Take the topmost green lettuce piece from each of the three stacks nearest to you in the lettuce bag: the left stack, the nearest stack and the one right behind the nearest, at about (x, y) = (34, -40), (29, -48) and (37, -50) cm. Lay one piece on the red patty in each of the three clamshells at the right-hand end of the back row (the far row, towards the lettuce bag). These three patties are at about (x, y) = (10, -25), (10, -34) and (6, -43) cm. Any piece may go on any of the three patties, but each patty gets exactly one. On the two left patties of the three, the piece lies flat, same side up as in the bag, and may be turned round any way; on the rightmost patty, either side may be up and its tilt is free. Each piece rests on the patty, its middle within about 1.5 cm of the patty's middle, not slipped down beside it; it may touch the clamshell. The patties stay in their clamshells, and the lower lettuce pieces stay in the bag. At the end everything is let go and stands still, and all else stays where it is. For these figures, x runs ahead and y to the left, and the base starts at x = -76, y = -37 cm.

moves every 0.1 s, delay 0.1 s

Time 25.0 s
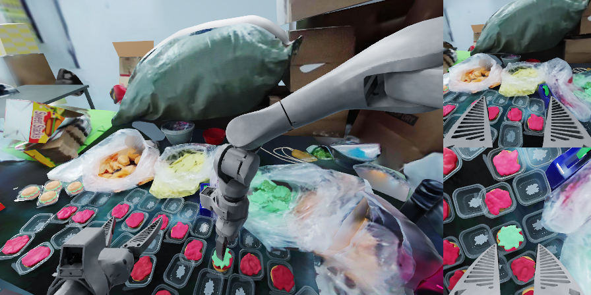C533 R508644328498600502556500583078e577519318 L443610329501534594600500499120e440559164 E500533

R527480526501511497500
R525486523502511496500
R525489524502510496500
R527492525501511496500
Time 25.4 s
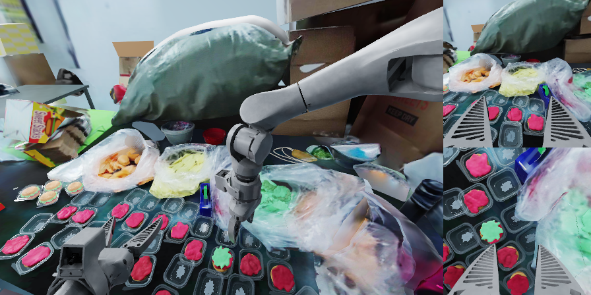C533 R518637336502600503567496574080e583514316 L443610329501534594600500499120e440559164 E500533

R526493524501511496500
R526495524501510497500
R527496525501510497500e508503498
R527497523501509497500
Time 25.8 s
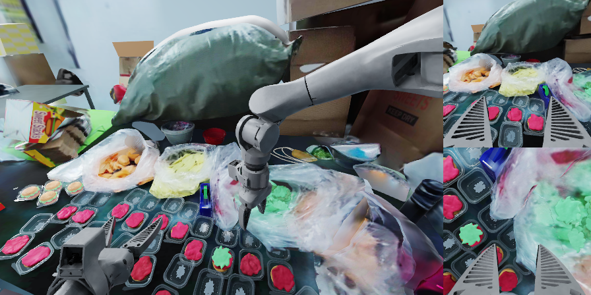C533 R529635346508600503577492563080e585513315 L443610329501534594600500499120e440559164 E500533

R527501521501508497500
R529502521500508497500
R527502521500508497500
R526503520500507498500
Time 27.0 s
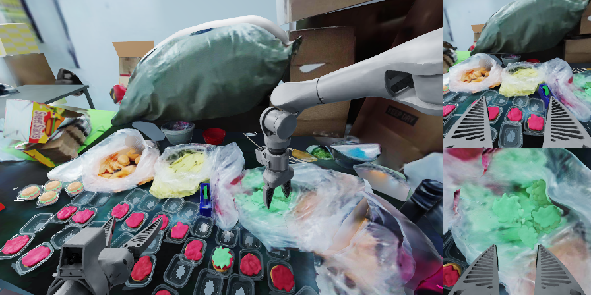C533 R555638366517599503588484545080e587520315 L443610329501534594600500499120e440559164 E500533

R506501505
R503500504
R501500504e496495501
R502500503500501500500e495494501
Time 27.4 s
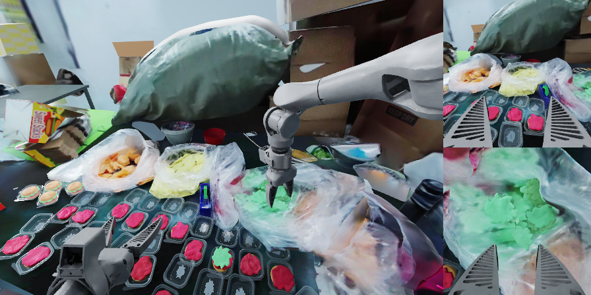C533 R558639368517599501589484544080e587521315 L443610329501534594600500499120e440559164 E500533

R503497507
R502498507
R502499504
hold
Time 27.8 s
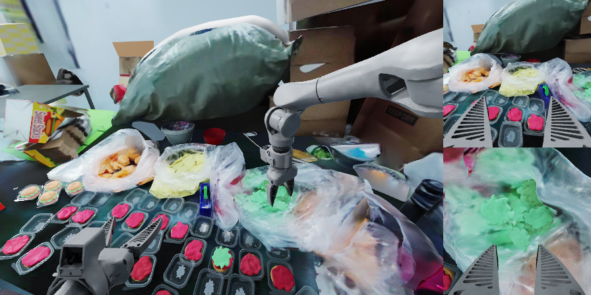C533 R559639369517598502589484543080e586521316 L443610329501534594600500499120e440559164 E500533

hold
hold
R501514500
R503529500
R502530499
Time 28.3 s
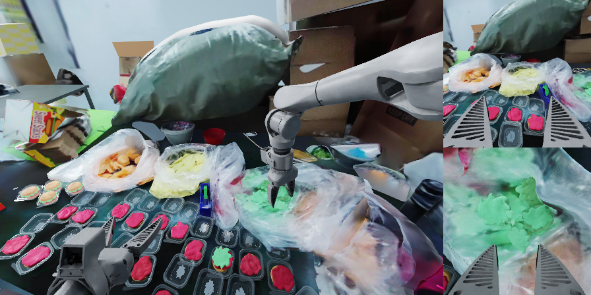C533 R560642370518598502589483543080e586522316 L443610329501534594600500499120e440559164 E500533

R501523500
R500513501
R499508501
R499504501
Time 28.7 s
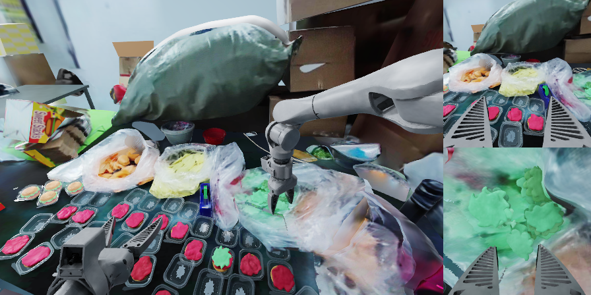C533 R562650369518598501589484543080e586528316 L443610329501534594600500499120e440559164 E500533

R499502502
R498500502501500500495
R498500501501500500495
R498500500500500500494
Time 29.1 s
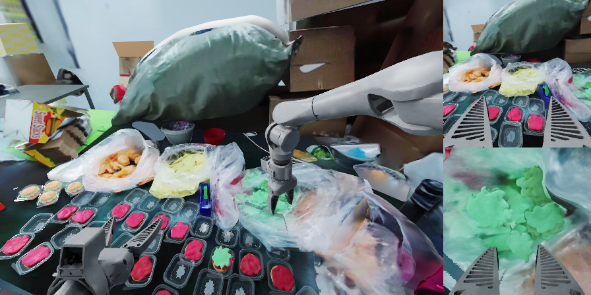C533 R562651369518598502589483543077e586528316 L443610329501534594600500499120e440559164 E500533

R499499501500501500494
R499499501500501500494
R500500500500500500494
R500500500500500500494
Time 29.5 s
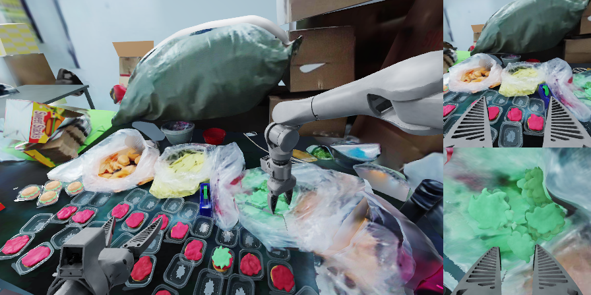C533 R561651370517598502589483542068e586528316 L443610329501534594600500499120e440559164 E500533

R500500500500500500494
R500500500500500500494
R500500500500500500494
R500500500500500500494
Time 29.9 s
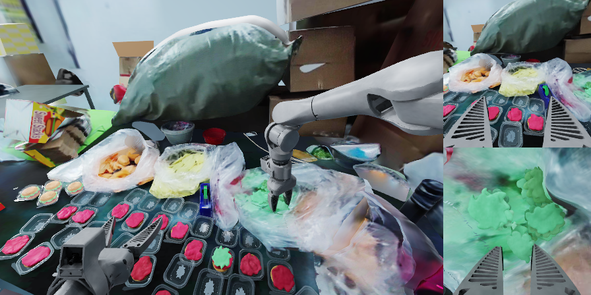C533 R561651370518598502589483542058e586528316 L443610329501534594600500499120e440559164 E500533

R500500500500500500494
R500500500500500500495
R500500500500500500495
R499493500500500500507
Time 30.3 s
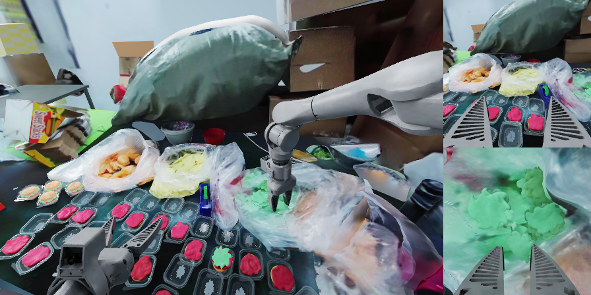C533 R561651370518598502589483542055e586528316 L443610329501534594600500499120e440559164 E500533

R497485500
R495468500
R493455500
R495468502
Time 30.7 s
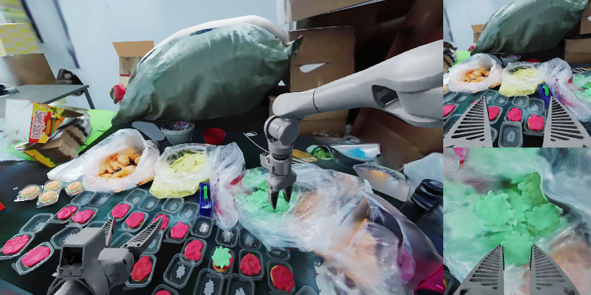C533 R559643369517598501589484542055e586524316 L443610329501534594600500499120e440559164 E500533

R499488503
hold
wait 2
R491496487500498501500
R483494475500497502500
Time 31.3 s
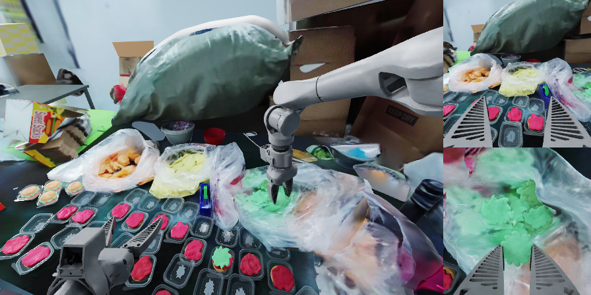C533 R558638368517598502589484543055e587519315 L443610329501534594600500499120e440559164 E500533

R482493475500497502500
R484494476500496502500
R482495473500495502500
R482495474500496502500
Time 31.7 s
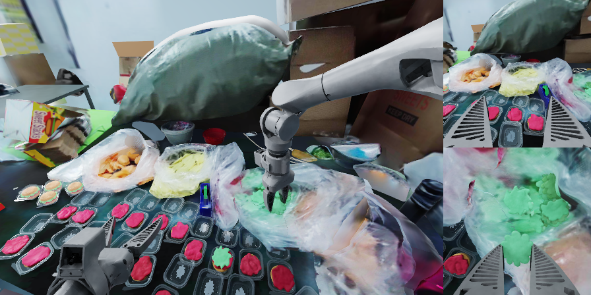C533 R551635357515599502587486548055e590514313 L443610329501534594600500499120e440559164 E500533

R481496474500494503500
R480498473501493504500
R481498475501493504500
R481500476500492505500
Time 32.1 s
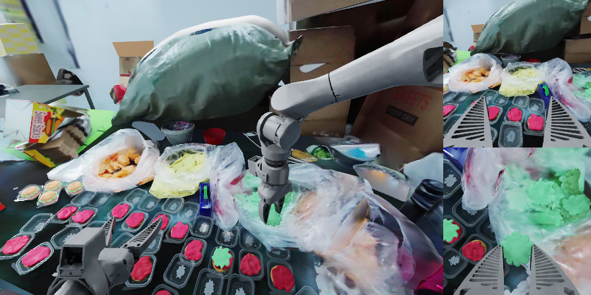C533 R543635345510599502582490556055e593510311 L443610329501534594600500499120e440559164 E500533

R479502474500491505500e512506496
R480503474500492505500
R482509472499492505500
R480512472499491505500
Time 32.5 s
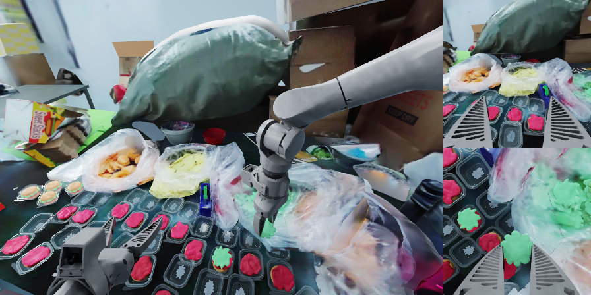C533 R536635335504600503575495566055e597511310 L443610329501534594600500499119e440559164 E500533

R480512473499491505500
R482518476500494504500
R484523478500496503500
R486523480499497502500
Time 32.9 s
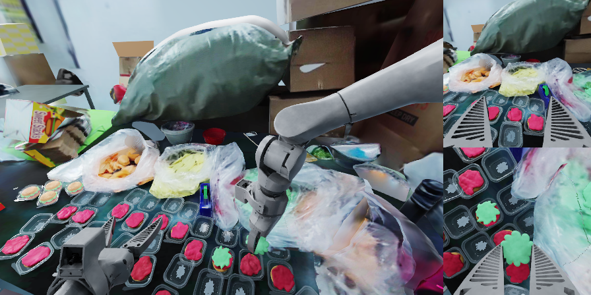C533 R528641326498600503568499573055e598515310 L443610329501534594600500499119e440559164 E500533

R492515487
R496515494e499515502
R498517497e500517502
R497517496
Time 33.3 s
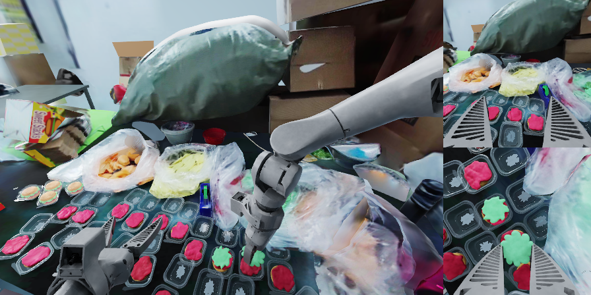C533 R526648321497600502566500575055e597520311 L443610329501534594600500499119e440559164 E500533

R497513498
R498511499
R499510500
R500509500
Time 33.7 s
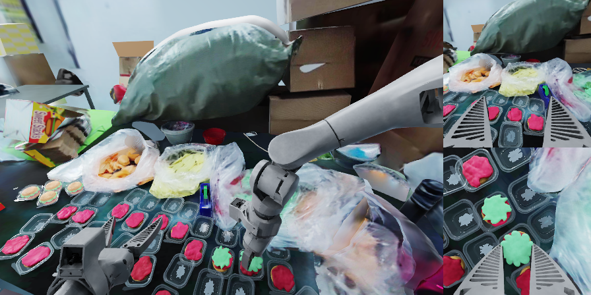C533 R525652320496600502566501575055e596524312 L443610329501534594600500499119e440559164 E500533

R500508500
R500507500
R501507500
R501507500
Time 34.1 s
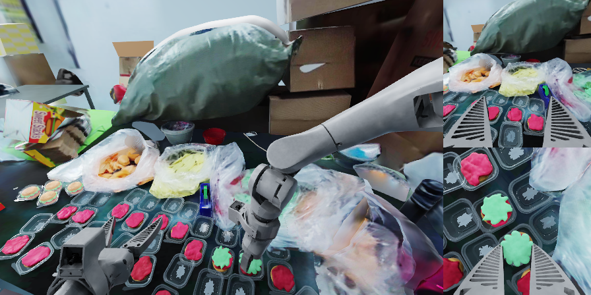C533 R524654320496600502566501575055e596526312 L443610329501534594600500499119e440559164 E500533

R501505500
R501503501
R501503502
R501502502
R501502501
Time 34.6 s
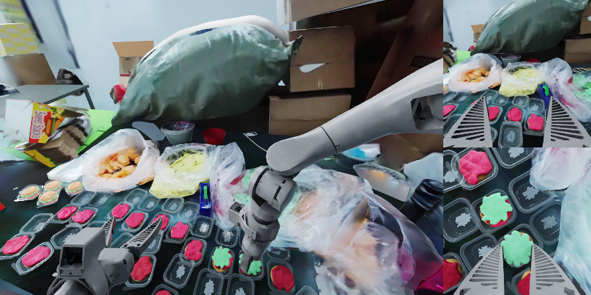C533 R524655320496600502566501575055e596527312 L443610329501534594600500499119e440559164 E500533

R501502500
hold
hold
hold
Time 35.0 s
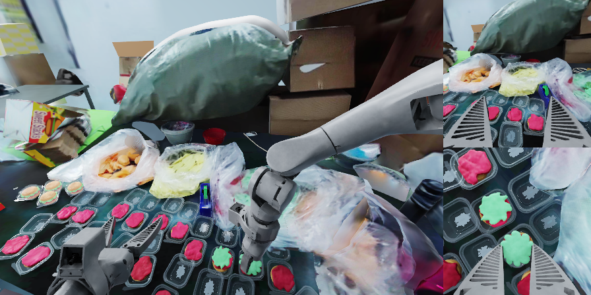C533 R524656320496600502567501575055e596527312 L443610329501534594600500499119e440559164 E500533

hold
R500500501500500500519
R500500501500500500519
R500500500500500500512
hold
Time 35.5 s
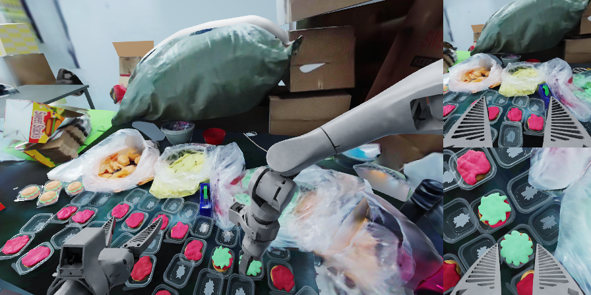C533 R524656320497600503567500574071e596527312 L443610329501534594600500499119e440559164 E500533

hold
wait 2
R503479505
R507458511
R512453527502503500510
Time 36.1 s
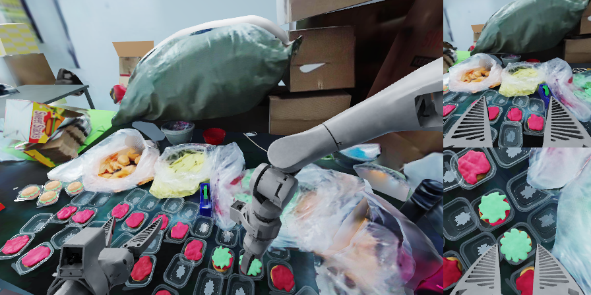C533 R526652320497600502567501574072e597524312 L443610329501534594600500499119e440559164 E500533

R518459538503506499510
R519471539504509499506
R517480536504511498500e508493494
R517486532504512498500e505496496
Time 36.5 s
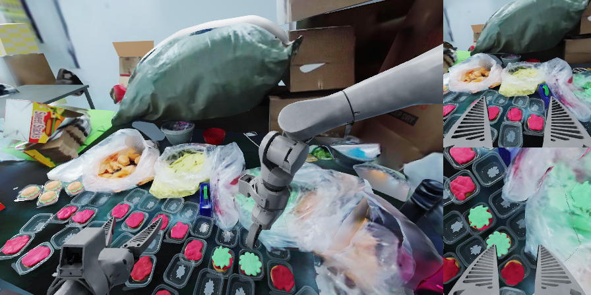C533 R533638333499600505573497568081e601515308 L443610329501534594600500499119e440559164 E500533

R516489532504511498500
R518492533504512498500
R517493534504512498500
R517495533504511498500
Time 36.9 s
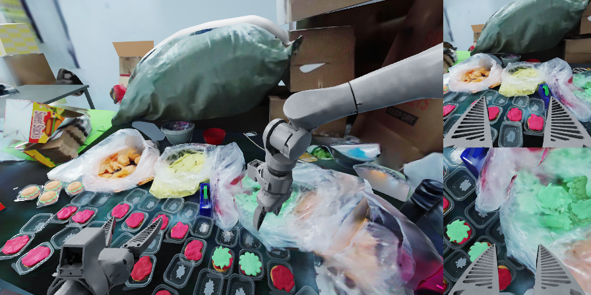C533 R540635345504599510583492555081e602514308 L443610329501534594600500499119e440559164 E500533

R518496534504511498500
R518497534503511498500
R518499533503510499500e493495503
R519501532503508499500e493496503
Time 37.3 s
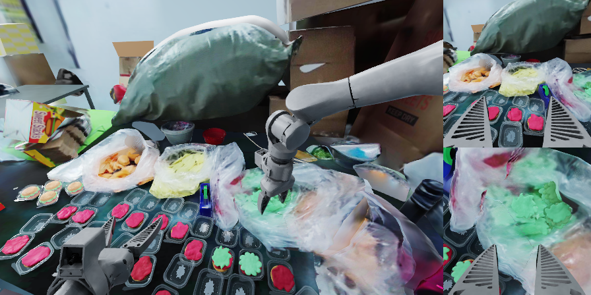C533 R548634358508599514590487541081e601514308 L443610329501534594600500499119e440559164 E500533

R517497535503508499500
R517499535503507498500
R518503530502507499500
R516504527501506499500
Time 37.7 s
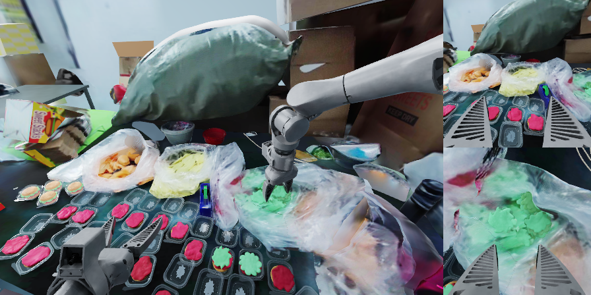C533 R555634372512598517594484531081e598515310 L443610329501534594600500499119e440559164 E500533

R512503518500503499500
R509503514500502499500
R508502514
R508502514501502500500
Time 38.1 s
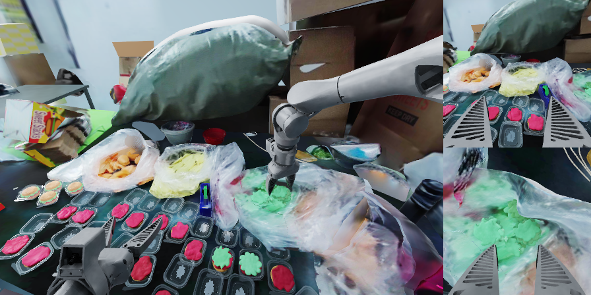C533 R560635380514598517595482526081e595517311 L443610329501534594600500499119e440559164 E500533

R506502511
R504501509
R502500507500501500500
R501500506
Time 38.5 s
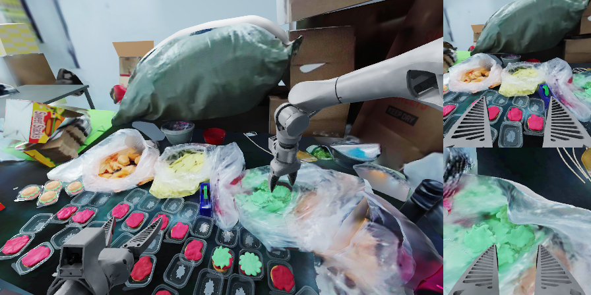C533 R564636384515597518595481524081e594519312 L443610329501534594600500499119e440559164 E500533

R500500505
R500500505
R499499505
R499499505500501500500
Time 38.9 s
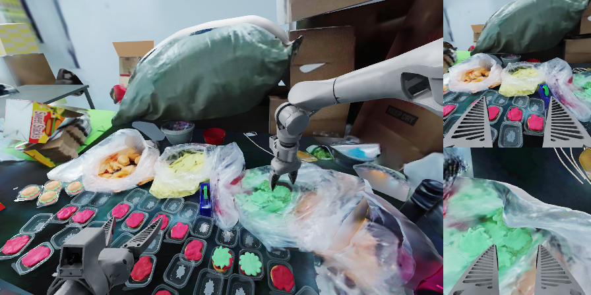C533 R565636386515597518595481523081e593521313 L443610329501534594600500499119e440559164 E500533

R499499504
R498500501
R497499500
R497499500
